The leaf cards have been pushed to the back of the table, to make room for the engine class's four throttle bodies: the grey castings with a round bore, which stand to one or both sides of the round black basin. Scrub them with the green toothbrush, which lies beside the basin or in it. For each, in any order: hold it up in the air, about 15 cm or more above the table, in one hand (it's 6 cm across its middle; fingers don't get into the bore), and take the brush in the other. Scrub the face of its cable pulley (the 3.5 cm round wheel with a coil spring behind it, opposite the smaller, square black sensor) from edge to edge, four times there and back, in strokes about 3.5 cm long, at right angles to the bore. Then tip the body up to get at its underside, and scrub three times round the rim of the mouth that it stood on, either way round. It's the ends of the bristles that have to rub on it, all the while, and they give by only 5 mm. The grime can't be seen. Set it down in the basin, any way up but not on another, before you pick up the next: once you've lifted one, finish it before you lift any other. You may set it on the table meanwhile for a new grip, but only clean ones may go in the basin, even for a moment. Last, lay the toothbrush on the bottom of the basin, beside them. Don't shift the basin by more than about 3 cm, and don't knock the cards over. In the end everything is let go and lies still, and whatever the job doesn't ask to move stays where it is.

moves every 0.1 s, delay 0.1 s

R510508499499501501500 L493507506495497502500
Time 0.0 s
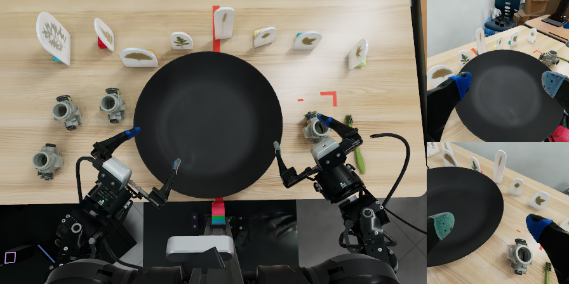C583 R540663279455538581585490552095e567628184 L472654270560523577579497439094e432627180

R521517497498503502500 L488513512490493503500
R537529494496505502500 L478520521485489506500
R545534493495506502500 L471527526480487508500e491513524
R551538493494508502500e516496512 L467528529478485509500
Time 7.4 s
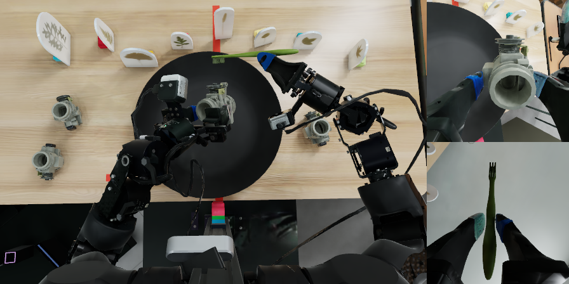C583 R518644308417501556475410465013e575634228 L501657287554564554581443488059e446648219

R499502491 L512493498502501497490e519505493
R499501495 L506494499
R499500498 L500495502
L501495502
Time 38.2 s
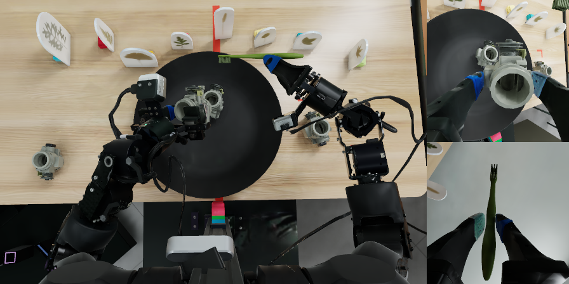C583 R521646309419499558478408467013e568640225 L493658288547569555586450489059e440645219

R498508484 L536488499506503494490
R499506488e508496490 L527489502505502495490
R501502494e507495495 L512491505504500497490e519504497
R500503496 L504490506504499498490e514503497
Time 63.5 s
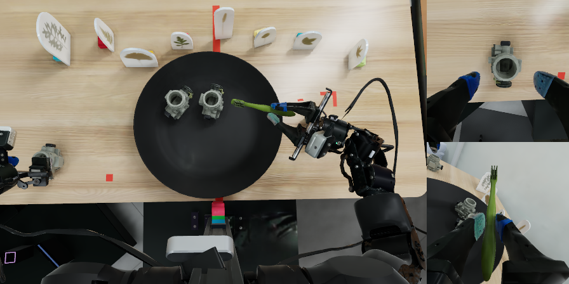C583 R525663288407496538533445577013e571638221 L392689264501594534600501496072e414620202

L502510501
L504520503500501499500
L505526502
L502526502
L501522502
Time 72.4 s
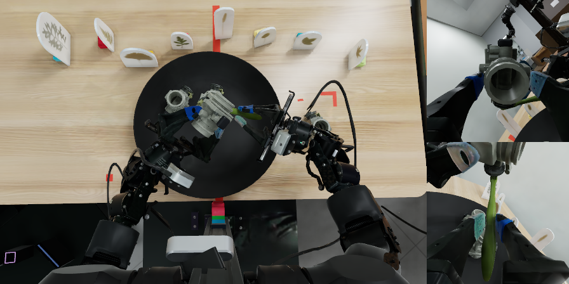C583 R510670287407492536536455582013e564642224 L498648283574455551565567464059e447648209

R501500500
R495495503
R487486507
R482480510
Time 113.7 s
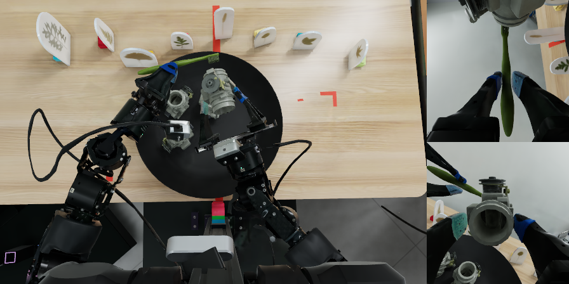C583 R499650293462476589589464528059e552647206 L480648306555515582486599492014e431641214

R499500497504499498490 L500501496
R502501499
hold
hold
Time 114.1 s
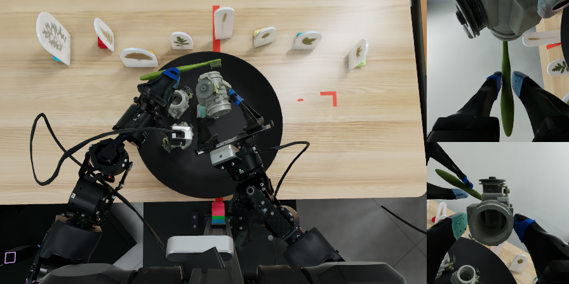C583 R498650292460474588588462529059e551647206 L481648304555515582486599491014e431641212

hold
hold
hold
hold
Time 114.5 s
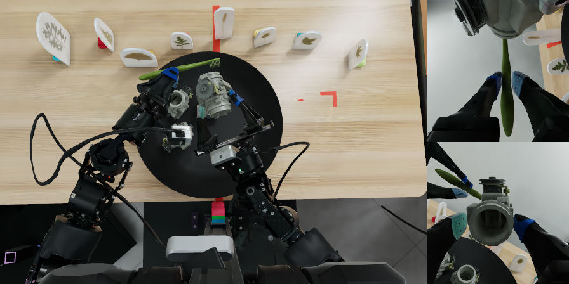C583 R498650292460474588588462528059e551647206 L480648305554515583486599491014e431641212

hold
hold
L502500493
L504499486
L505499485
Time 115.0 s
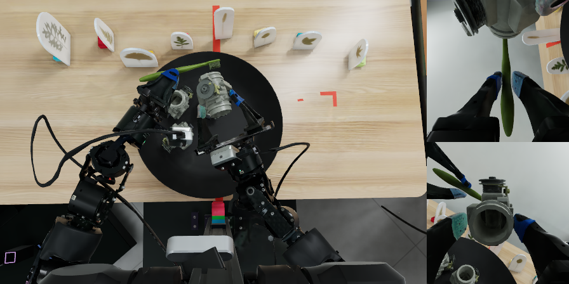C583 R498650292461473588588462528059e551647206 L481648302554515583486599491014e431641210

L504499488
L502499494
L501499498
hold
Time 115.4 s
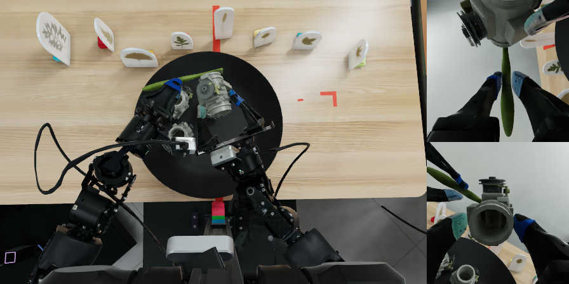C583 R498650292461473588588462528059e551647206 L482648300553516583486599491014e431640208

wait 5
L499505498
L498511496
L491513495
L485513494
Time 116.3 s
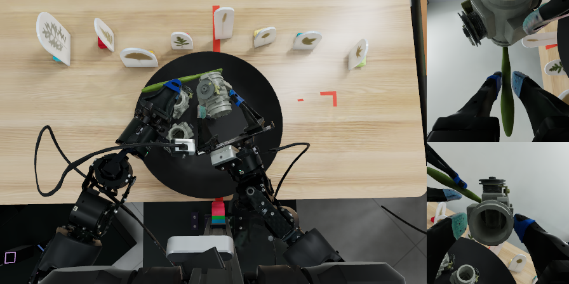C583 R498650292461473588588462528059e551647206 L481650298554513583486599493014e430639206

L482504494
L483497494
L489489496
L494483498
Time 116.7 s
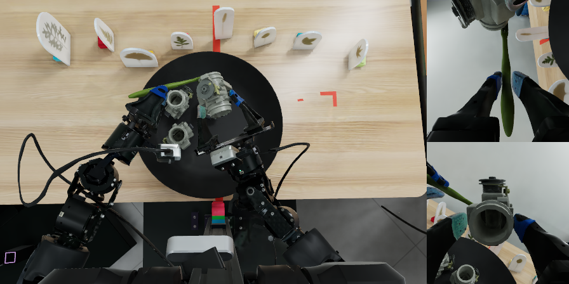C583 R498650292461473588588462528059e551647206 L474649297553515583485599491014e427636204

L502481500
L508482502
L515486504
L519489506
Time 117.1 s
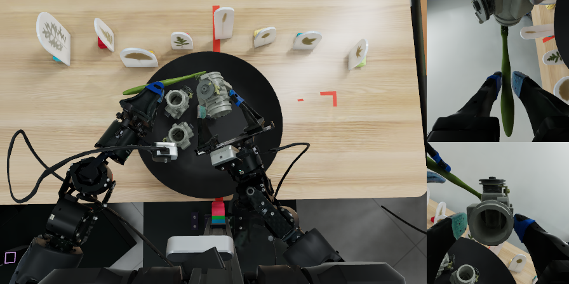C583 R498650292461473588588462528059e551647206 L475643297553516583485598491014e426636205

L521499505
L519505505
L514514503
L509519501
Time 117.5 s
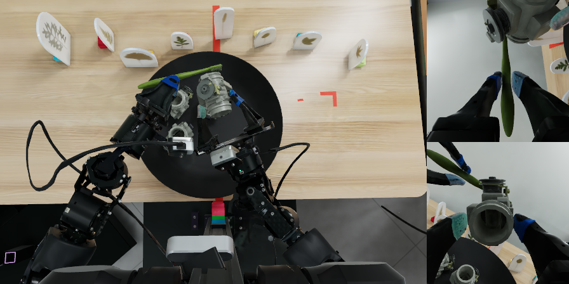C583 R498650292461474588588462528059e551647206 L482644299554514583486599492014e429639208

L501521498
L495520497
L488517495
L483513494
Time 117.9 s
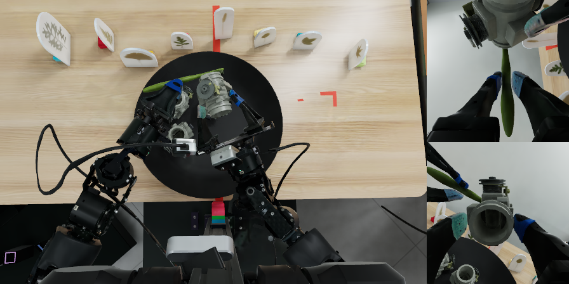C583 R498650292461474588588462528059e551647206 L481650298554514583486599493014e430639207

L482504494
L483497494
L488490496
L494483498
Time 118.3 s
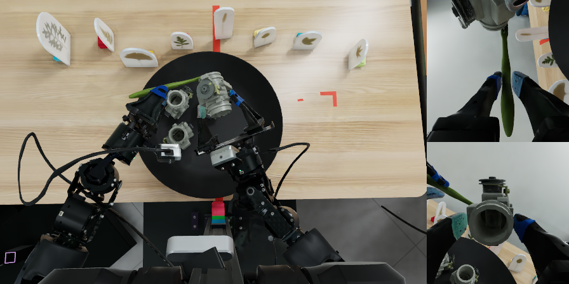C583 R498650292461474588588462528059e551647206 L474649297553515583485599491014e426636204

L502481500
L508482502
L514486504
L519489505
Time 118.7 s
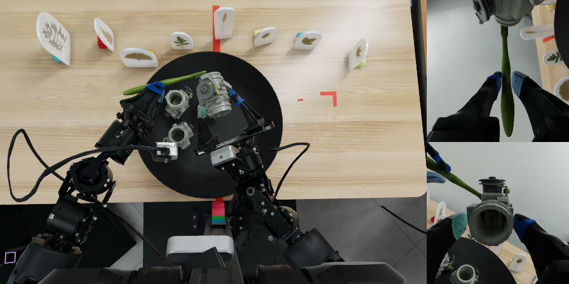C583 R498650292461474588588462528059e551647206 L475643297553516583485598491014e426636205

L521499505
L519505505
L514513503
L509519501
